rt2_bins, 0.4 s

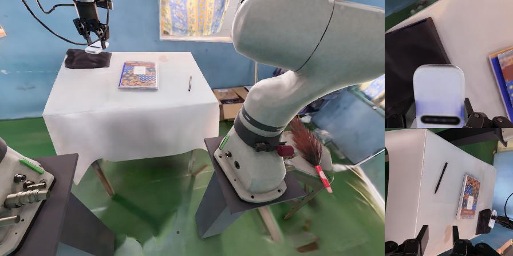R 530 -454 253, -13 73 -67, -12 66 74, 35. L 615 165 90, 0 0 -100, -43 -90 0, 62. Camera -244 -28 445, 64 -25 -73, -24 -96 12

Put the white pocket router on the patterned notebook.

0 128 128 128 128 128 128 154 123 120 127 128 128 128 191
